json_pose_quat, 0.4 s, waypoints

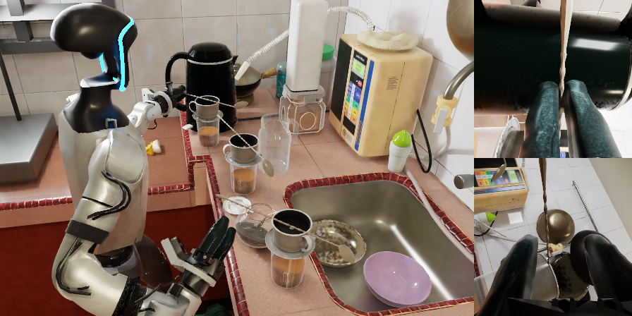R 150 -230 230, 79 37 49, -43 -25 87, 35. L 316 362 252, 87 49 -2, 1 2 100, 3. Camera -119 -733 738, 42 74 -53, 87 -50 0
{"right": {"position": [0.150, -0.230, 0.230], "rotation": [0.447, 0.280, 0.419, 0.739], "gripper": 0.035}, "left": {"position": [0.316, 0.362, 0.252], "rotation": [0.360, 0.356, 0.618, 0.601], "gripper": 0.003}}

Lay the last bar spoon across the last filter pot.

{"right": {"gripper": 0.036}, "left": {"position": [0.317, 0.362, 0.247], "rotation": [0.360, 0.356, 0.617, 0.602], "gripper": 0.022}}
